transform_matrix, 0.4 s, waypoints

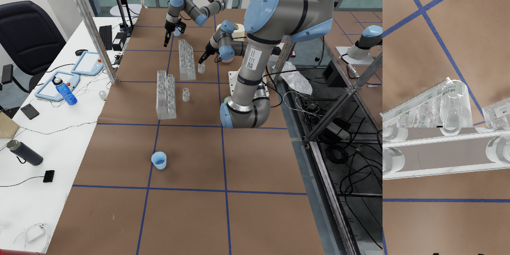R 593 -193 201, 35 -1 -94, 2 100 0, 51. L 335 -3 194, 43 -26 -87, 51 86 -1, 36. Camera 367 1110 1000, 2 -58 -82, -100 -3 -1
right matrix: -0.938 0.016 0.345 0.593 0.014 1.000 -0.007 -0.193 -0.345 -0.002 -0.938 0.201; gripper: 0.051
left matrix: -0.747 0.509 0.428 0.335 0.439 0.861 -0.258 -0.003 -0.499 -0.005 -0.866 0.194; gripper: 0.036

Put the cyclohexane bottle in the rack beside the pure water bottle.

right matrix: -0.939 0.015 0.345 0.577 0.014 1.000 -0.008 -0.232 -0.345 -0.002 -0.939 0.210; gripper: 0.052
left matrix: -0.744 0.512 0.430 0.357 0.440 0.859 -0.260 -0.018 -0.502 -0.005 -0.865 0.227; gripper: 0.000
